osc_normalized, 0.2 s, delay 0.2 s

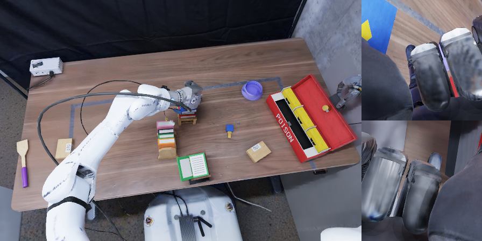R 511 -672 154, -29 -3 -96, -78 58 22, 54, tips -57 -134 241, -55 -199 241, -25 -147 137, -3 -149 134, 15 -155 126. L 646 -39 168, 82 0 -57, 0 -100 0, 87, tips -84 117 227, -88 221 225, -35 153 129, -16 156 127, 5 164 120. Camera 117 77 1038, 43 -8 -90, -18 -98 0

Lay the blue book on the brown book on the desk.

[0.000, 0.000, 0.000, 0.000, 0.000, 0.000, -0.17, 0.000, 0.000, 0.000, 0.000, 0.000, 0.000, 0.000, 0.000, 0.000, 0.000, 0.000, 0.000, 0.000, 0.000, 0.000, 0.002, -0.005, 0.001, 0.000, 0.000, 0.000, -0.92, 0.000, 0.000, 0.000, 0.000, 0.000, 0.000, 0.000, 0.000, 0.000, 0.000, 0.000, 0.000, 0.000, 0.000, 0.000]
